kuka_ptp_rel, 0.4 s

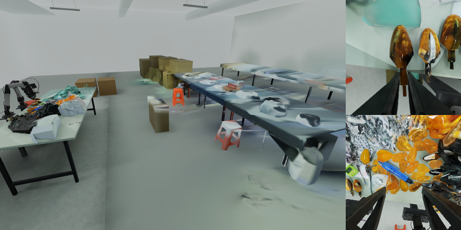R joints 24 107 111 -83 3 15, 351 -77 231, 19 4 -98, 17 -99 -1, 71. L joints 84 81 41 -44 25 75, 95 452 64, 43 6 -90, 14 -99 0, 15. Camera 1726 -3287 1052, 27 88 -39, 95 -30 0

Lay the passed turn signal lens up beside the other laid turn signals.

R: PTP_REL {A1 -0.01, A2 -0.32, A3 -0.12, A4 0.07, A5 0.12, A6 -0.05}
R: GRIP(71.1)
L: PTP_REL {A1 0.40, A2 0.98, A3 0.32, A4 0.02, A5 -0.02, A6 0.76}
L: GRIP(0.0)
